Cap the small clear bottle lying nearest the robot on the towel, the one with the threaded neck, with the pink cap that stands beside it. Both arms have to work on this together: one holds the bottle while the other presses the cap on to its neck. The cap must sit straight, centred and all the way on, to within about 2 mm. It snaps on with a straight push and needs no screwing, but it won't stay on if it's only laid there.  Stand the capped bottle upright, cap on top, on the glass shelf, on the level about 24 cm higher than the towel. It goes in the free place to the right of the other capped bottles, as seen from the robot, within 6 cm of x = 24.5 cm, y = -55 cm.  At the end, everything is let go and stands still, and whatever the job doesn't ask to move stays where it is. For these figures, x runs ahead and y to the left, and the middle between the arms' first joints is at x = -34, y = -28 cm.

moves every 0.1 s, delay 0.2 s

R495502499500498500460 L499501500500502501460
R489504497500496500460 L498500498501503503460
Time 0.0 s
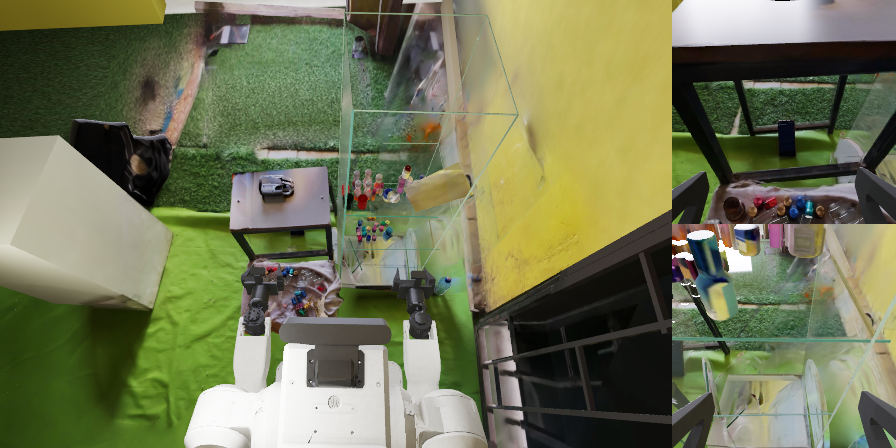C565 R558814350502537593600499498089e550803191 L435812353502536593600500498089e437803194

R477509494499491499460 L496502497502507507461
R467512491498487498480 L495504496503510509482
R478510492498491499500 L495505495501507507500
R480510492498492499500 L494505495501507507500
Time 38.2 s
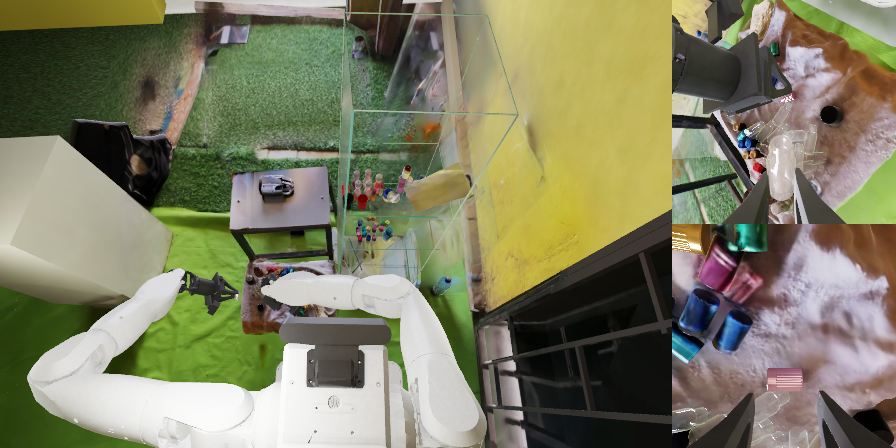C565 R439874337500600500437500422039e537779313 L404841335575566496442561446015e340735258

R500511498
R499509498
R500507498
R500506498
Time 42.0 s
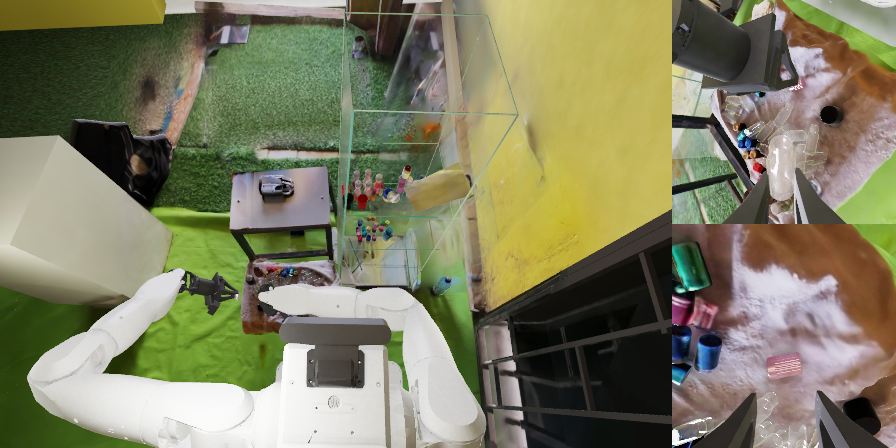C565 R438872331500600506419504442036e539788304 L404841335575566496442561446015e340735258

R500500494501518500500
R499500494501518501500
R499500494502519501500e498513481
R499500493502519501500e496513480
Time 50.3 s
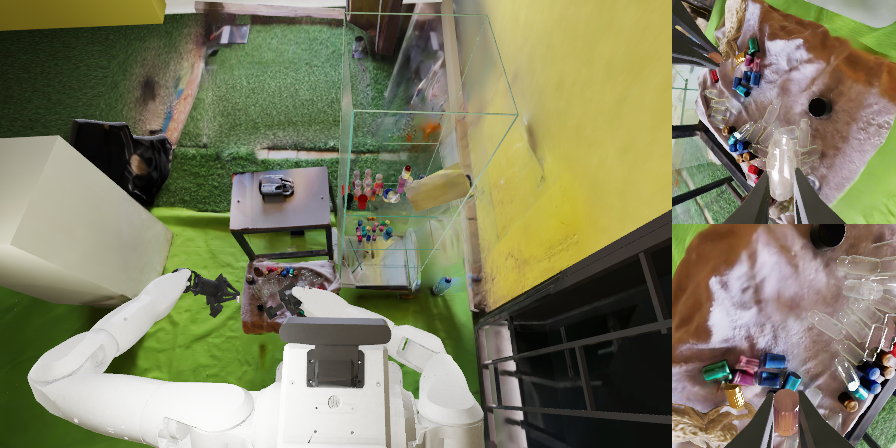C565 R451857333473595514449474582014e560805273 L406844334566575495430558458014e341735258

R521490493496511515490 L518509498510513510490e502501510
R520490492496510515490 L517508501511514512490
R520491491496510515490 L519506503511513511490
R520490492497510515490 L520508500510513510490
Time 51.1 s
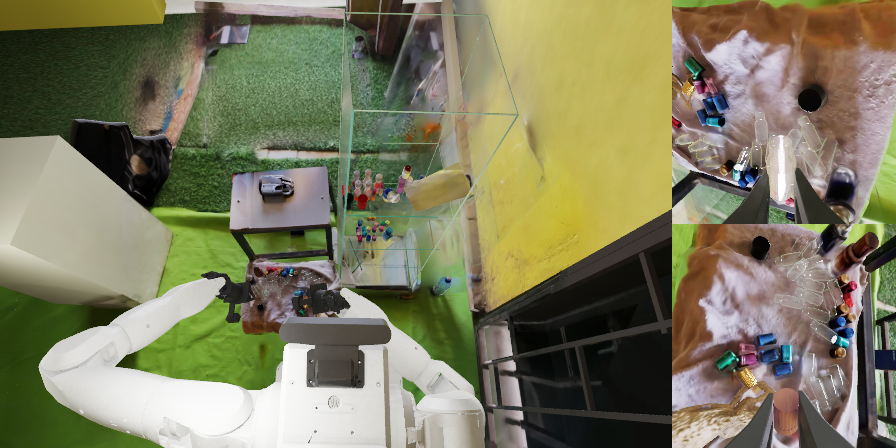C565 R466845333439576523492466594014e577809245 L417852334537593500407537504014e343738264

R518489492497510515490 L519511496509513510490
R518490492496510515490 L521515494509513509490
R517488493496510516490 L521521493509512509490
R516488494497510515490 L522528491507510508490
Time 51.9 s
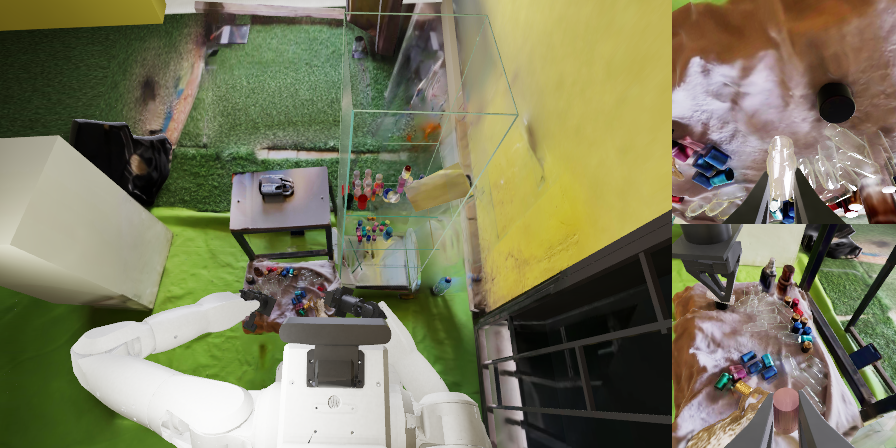C565 R481834333422549539531477592014e580807218 L429865331513598517408505539014e349749270

R511490499498507510490 L503521493501503503490
R508495494498505508490 L503514494
R508491496498506510490 L503510498
R511490499499507510490 L501510500
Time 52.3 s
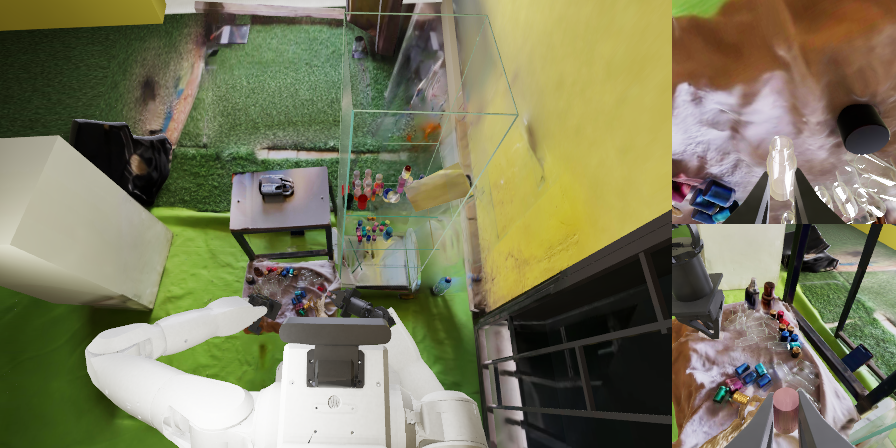C565 R487830332420537547544485588014e577805208 L432874330509598519410500544014e353757271

R505496497499504506490 L500507499
R503496497499503505490 L501504499e502506495
R504494499499503506490 L501504498e502506495
R506494500500504506490 L501507495
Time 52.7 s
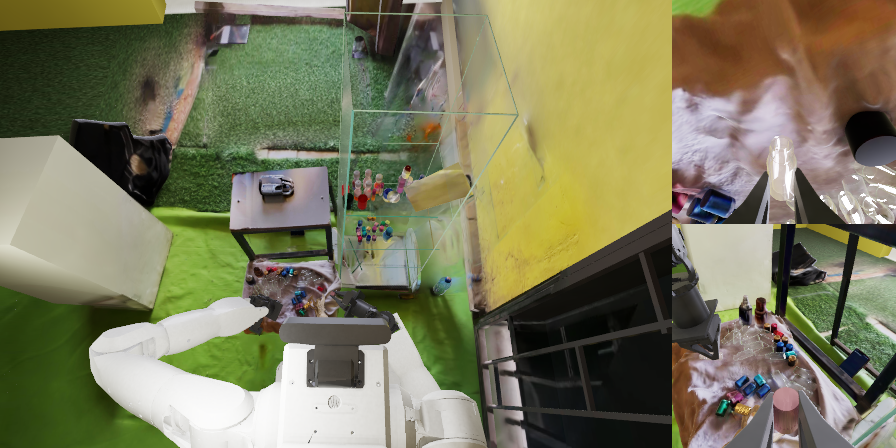C565 R490827332420530552552491585014e575804203 L433876331510598520410500544014e355759271

R506496500500504505490 L501506495
R504496498499503505490 L501504498
R503496498499503504490 L501504498
R504496499500503504490 L501504498
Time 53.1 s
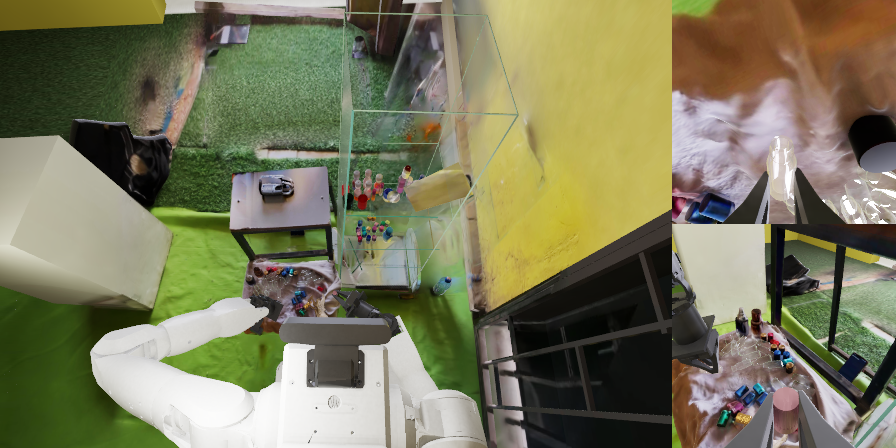C565 R492825332420524555556496583014e573804200 L433877331510597520410500544014e355760270

R502497499500502503490 L501503497500500500514
L501502497500500500511
L500502497499500500510
L500502498
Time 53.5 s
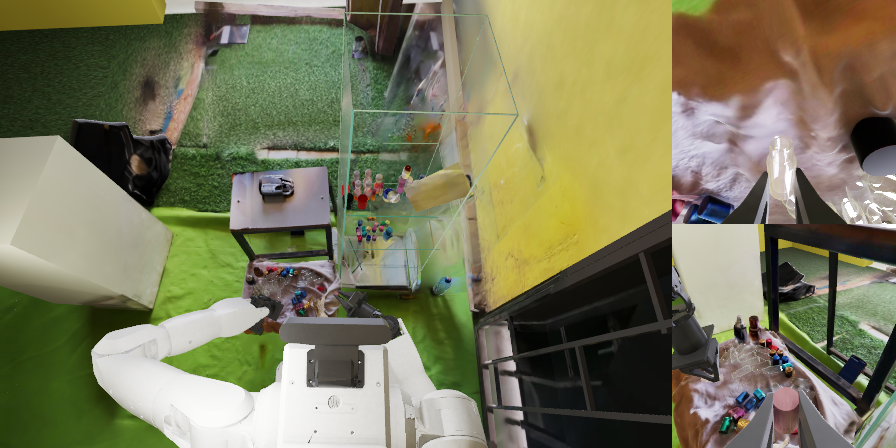C565 R493824332421521557558499581014e571803198 L433878331510597520410500544019e355760270

L500502498
L500501498
L501501498
L501501498
L501501498
L501501498
L501501498
L501501498
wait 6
L499501500
L499502500
L500504500
L500505501
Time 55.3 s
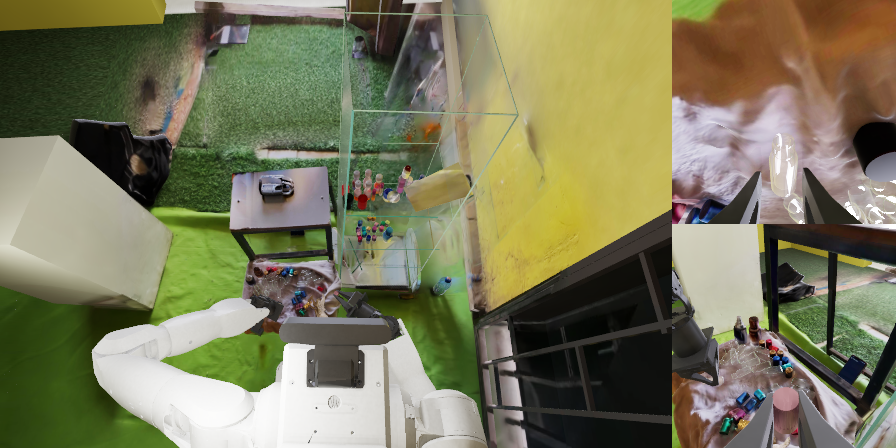C565 R493824332421521558559499581014e571803197 L433878330510598520410500544025e355761270

L500504500
L500503501
L499502501
hold
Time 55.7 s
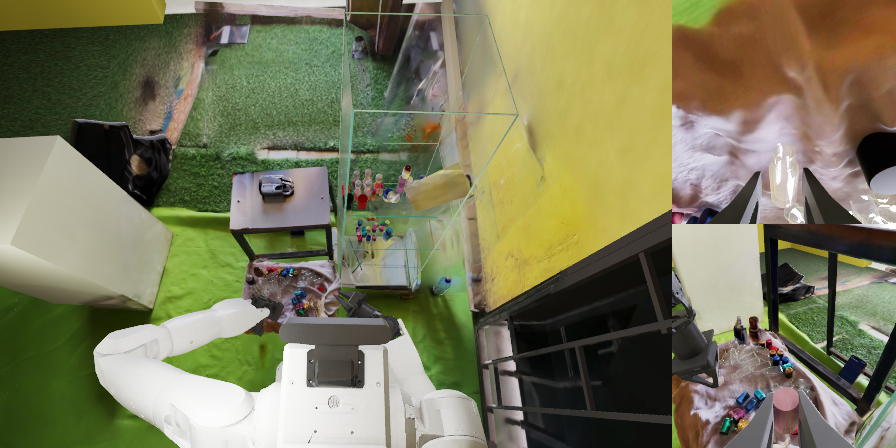C565 R493824332421521558559499581014e571803197 L433880330510598519410500544025e356761270

hold
hold
L500500501501500500475
L500500501501500500475
L500500500500500500486
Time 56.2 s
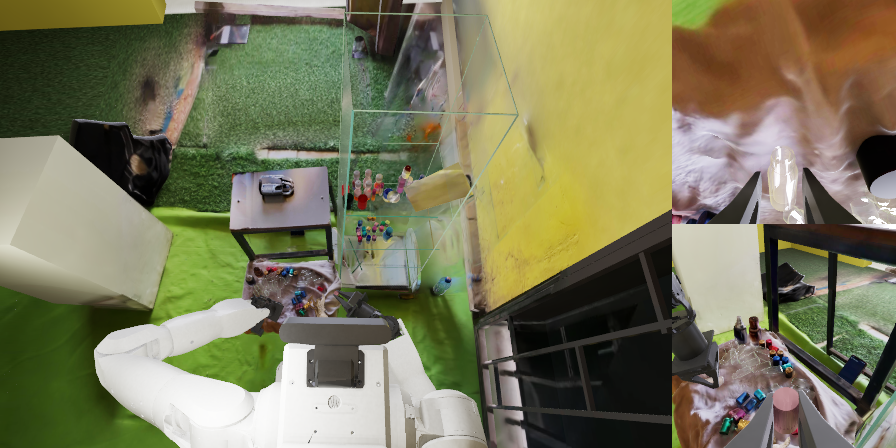C565 R493824332421521558559499581014e571803197 L433880330510598519410500544020e356761270

L500500500500500500486
L500500500500500500487
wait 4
L500495500
L500490500
L500480501499499499490
L499472501499498498490
L499470505498494496490
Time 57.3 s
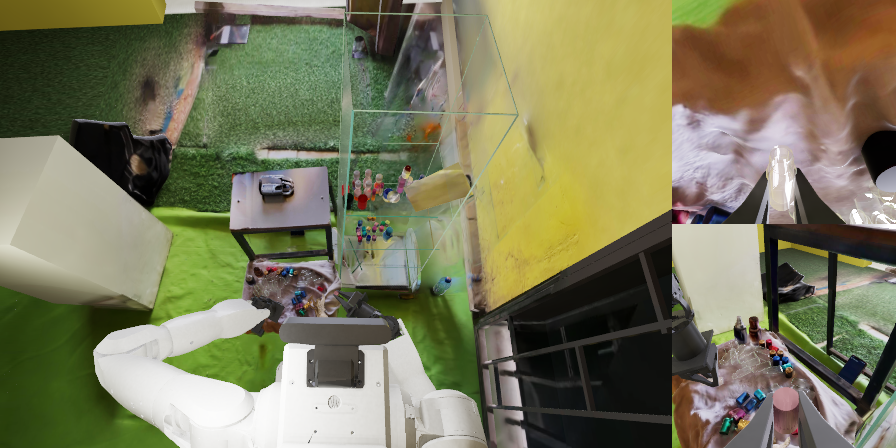C565 R493824332421521558559499581014e571803197 L434879329510598519410501544014e355761270

L500472506496491494490
L503479503493489492490
L505485501491487490490
L505488502491486489490
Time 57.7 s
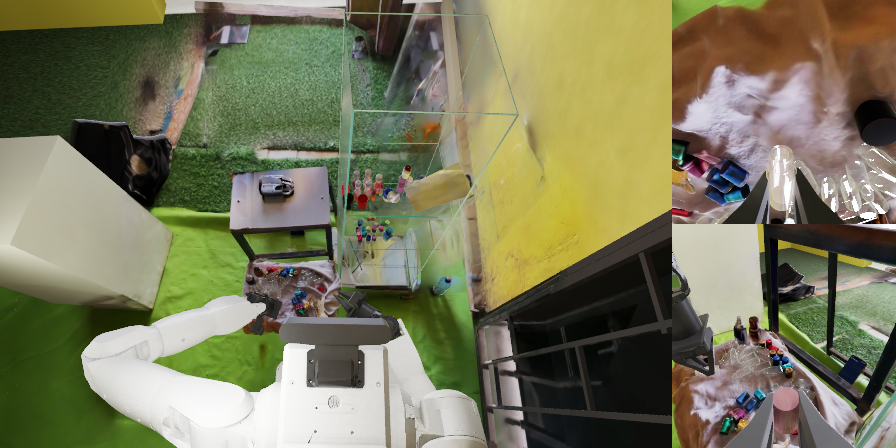C565 R493824332421521558559499581014e571803197 L435869329516598514407510535014e352756269

L505488503492486489490
L504489501491486490490
L504489501491486490490
L505489502492486490490
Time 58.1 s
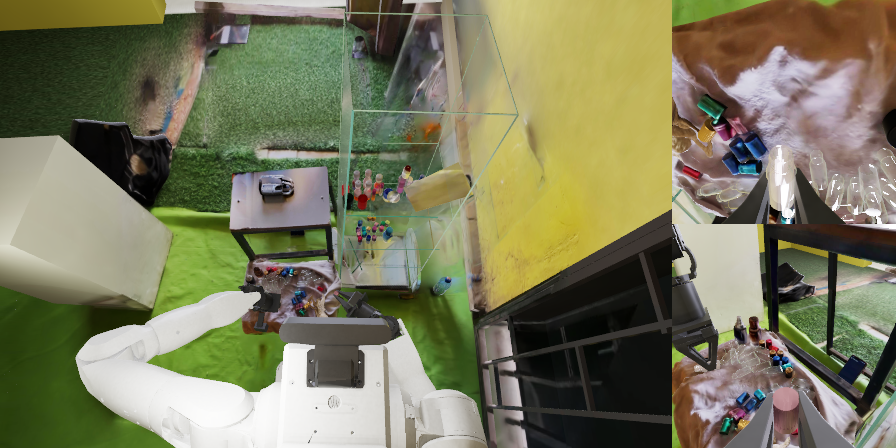C565 R493824332421521558559499581014e571803197 L439863329529596505405528514014e351754268

L504489502492486490490
L504489502491486490490
L504489502491486490490
L504489503491486489490
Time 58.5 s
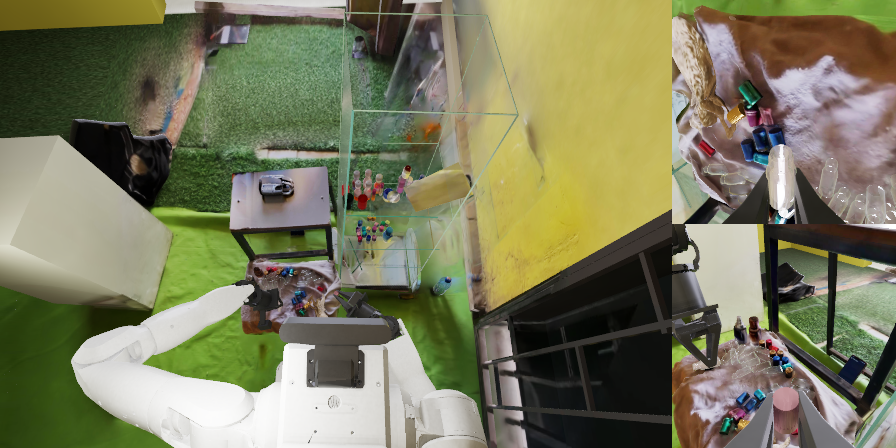C565 R493824332421521558559499581014e571803197 L441859329541591500409541493014e350753267

L504489502491486489490
L503489502491486490490
L504489502492486490490
L504489502492486490490e498501490
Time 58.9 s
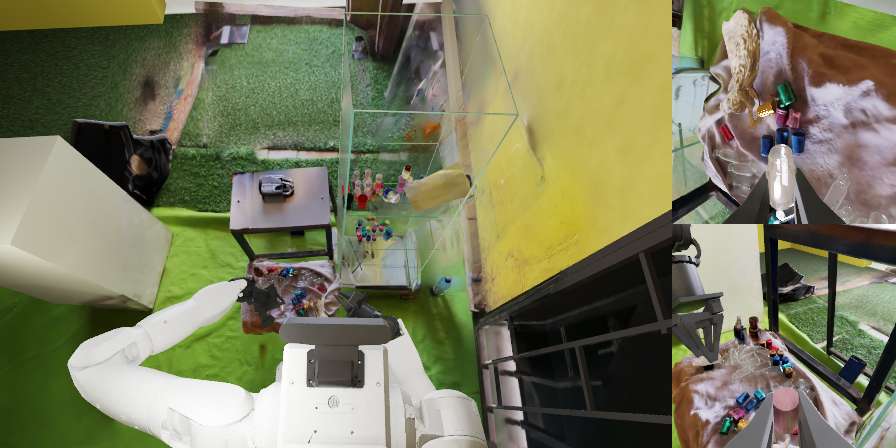C565 R493824332421521558559499581014e571803197 L444854329557582497422553466014e349752265

L504489501491486490490e498501490
L506493498490486489490
L506495497490487490490
L509495501491486490490
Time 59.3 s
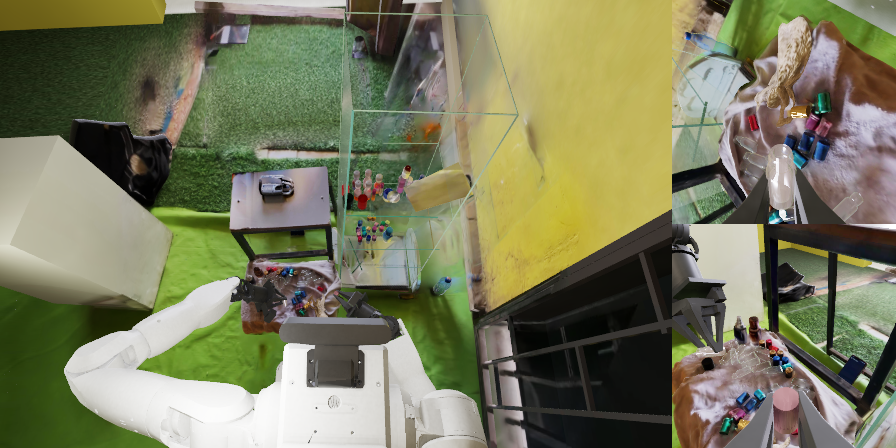C565 R493824332421521558559499581014e571803197 L448848331569572500440558445014e348752262

L510496501491486490490
L511497502491486489490
L512497502491486489490
L514497502491486489490
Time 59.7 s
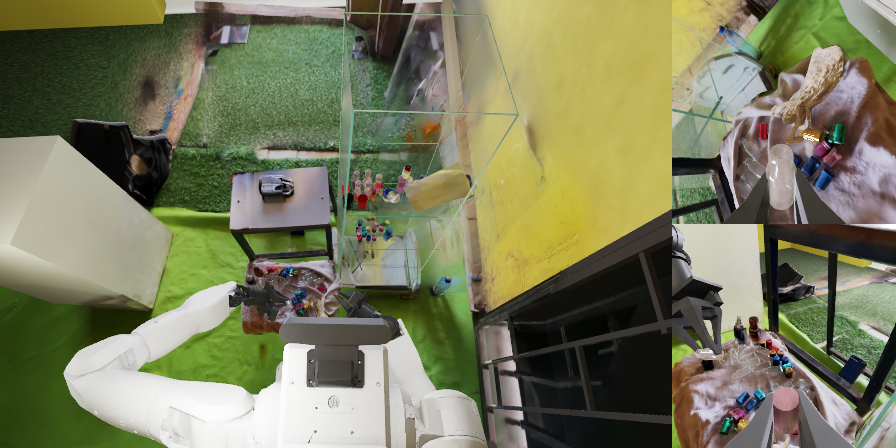C565 R493824332421521558559499581014e571803197 L451847330579562505461556427014e348753260

L515497502491487489490
L515497502491487489490
L514497503491486489490
L514497502491486489490
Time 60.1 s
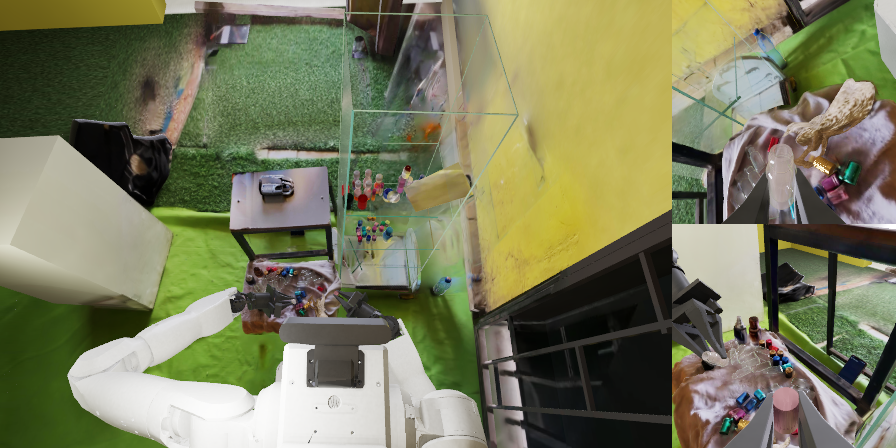C565 R493824332421521558559499581014e571803197 L456846331585550514485549414014e349755259

L514497501491486489490
L514497501491487489490
L514497501491487489490
L515496502491486489490
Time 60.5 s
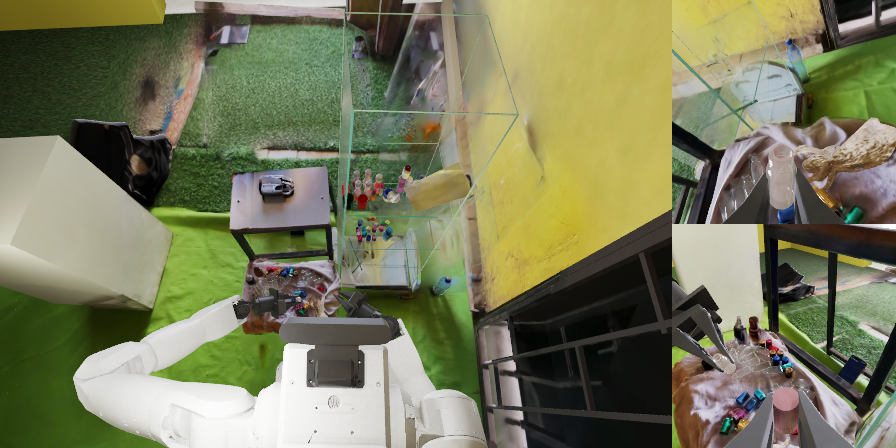C565 R493824332421521558559499581014e571803197 L461845332588539526511537408014e350759257

L516496502490486489490
R500501500 L517496501491487489490e509516489
R499502500 L518496502491488489490e510517489
R497505500 L522499501492489490490
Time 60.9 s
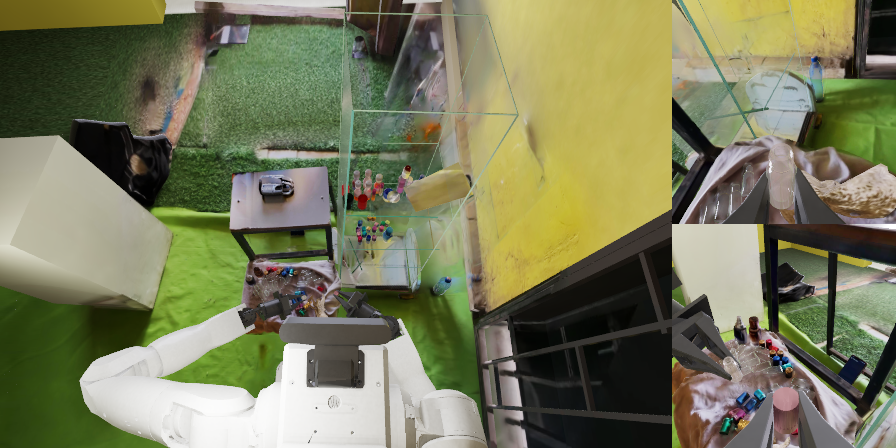C565 R493824332421521558559499581014e571803197 L466844333587531539534521408014e353763254

R495508500 L524502500493491492490
R496507500 L520498504496494494490
R496505500 L516498504497496496490
R497504501 L513498505498497498490
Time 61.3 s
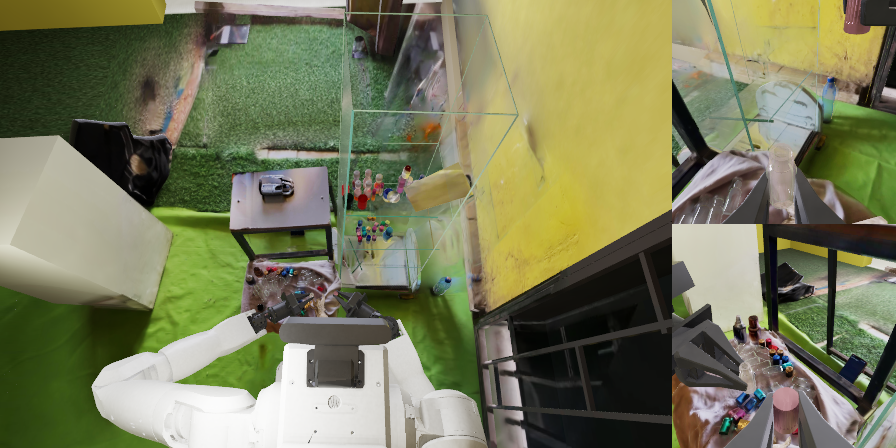C565 R493825332421521558559499581014e570803197 L473843335583525549548508413014e356769252

R497504501 L510499506498497498490
R497503500 L509497505499498498490
R498502501 L509497505499498498490
R498502501 L506498505
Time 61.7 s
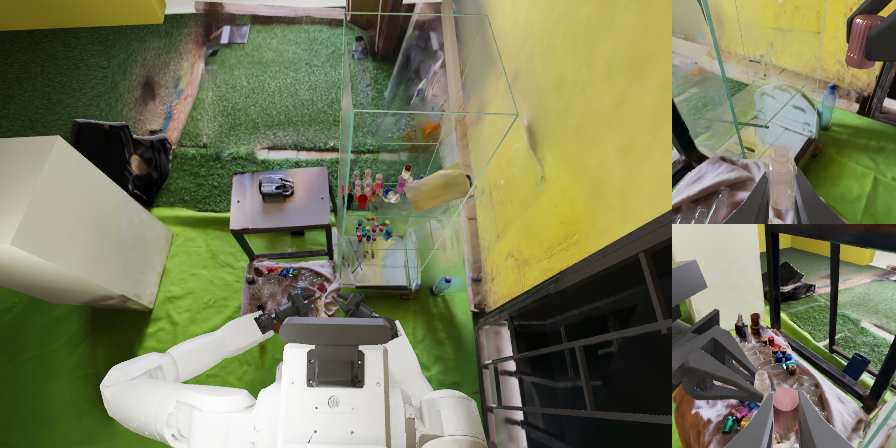C565 R491827331421521558559500581014e570803197 L479844335582524552553503415014e359773252

R498502501 L506498505500498498490
R498502501 L506498505
R498501501 L506498505499498499490
R498501501 L503498503
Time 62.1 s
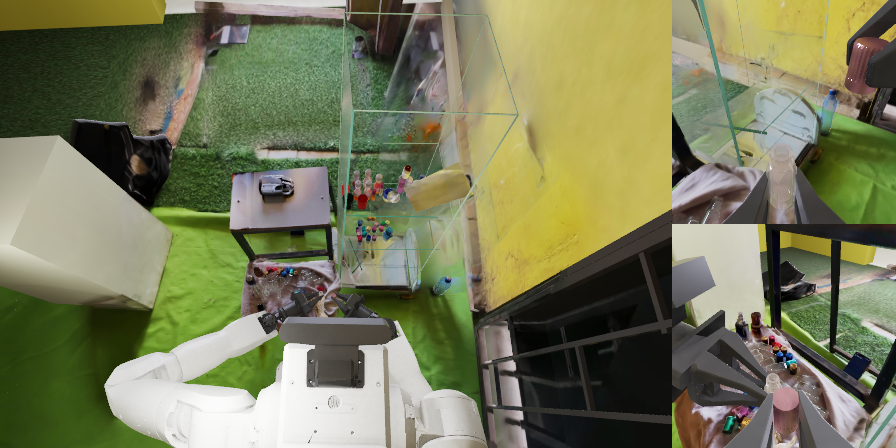C565 R491828331421521558559500581014e569803197 L482843336582523553554501416014e361775252

R499500501 L500498503
L499498503
L499498502
L499499502
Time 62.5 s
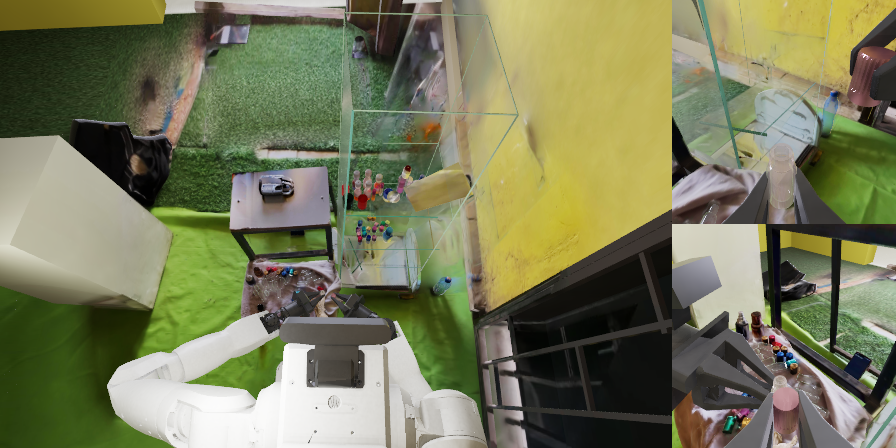C565 R491828331421521558559500581014e569803197 L483843337581523554555500417014e362776253

R499499502 L499499502
L500499502
L500499502
L500498502
L500498501
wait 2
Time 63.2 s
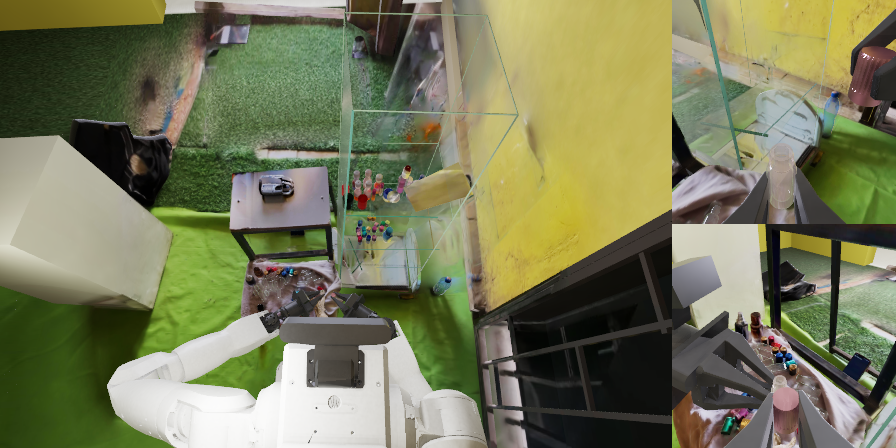C565 R490828331421521558559500581014e569804198 L483843337581523554555500417014e362776253

R497501502
R493502504
R487502507499500501490
R485501509
R490500507
R492500506
